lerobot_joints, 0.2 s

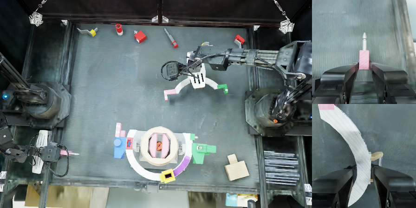R joints -22 7 25 1 59 -30, 123 -154 70, -1 -3 -100, 99 15 -1, 22. L joints -89 -11 58 41 52 -113, -197 359 53, 2 -52 -86, -100 6 -6, 15. Camera -254 -10 1008, 27 1 -96, 4 -100 0
{"right_j1.pos": -21.8, "right_j2.pos": 6.6, "right_j3.pos": 25.4, "right_j4.pos": 0.6, "right_j5.pos": 58.6, "right_j6.pos": -29.7, "right_grip.pos": 37, "left_j1.pos": -89.2, "left_j2.pos": -11.4, "left_j3.pos": 57.6, "left_j4.pos": 40.8, "left_j5.pos": 52.2, "left_j6.pos": -113.1, "left_grip.pos": 26}

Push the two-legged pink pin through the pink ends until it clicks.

{"right_j1.pos": -13.3, "right_j2.pos": 6.8, "right_j3.pos": 13.0, "right_j4.pos": 0.5, "right_j5.pos": 68.9, "right_j6.pos": -16.2, "right_grip.pos": 0, "left_j1.pos": -87.3, "left_j2.pos": -8.3, "left_j3.pos": 52.1, "left_j4.pos": 42.8, "left_j5.pos": 63.3, "left_j6.pos": -103.7, "left_grip.pos": 0}
